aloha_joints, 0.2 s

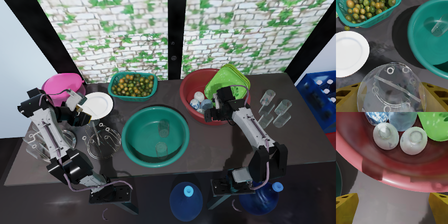R joints 9 78 69 -56 0 6, 315 -260 186, 41 7 -91, 7 -100 -4, 83. L joints 33 89 105 -93 39 69, 294 377 319, 50 -43 -76, -65 -76 0, 61. Camera -197 4 995, 57 -1 -82, -6 -100 -3
[0.577, 1.555, 1.835, -1.619, 0.684, 1.208, 0.65, 0.157, 1.370, 1.204, -0.980, 0.002, 0.096, 0.89]

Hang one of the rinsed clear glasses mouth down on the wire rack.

[0.679, 1.615, 1.909, -1.638, 0.677, 1.286, 0.22, 0.286, 1.405, 1.264, -0.987, 0.032, 0.168, 0.89]
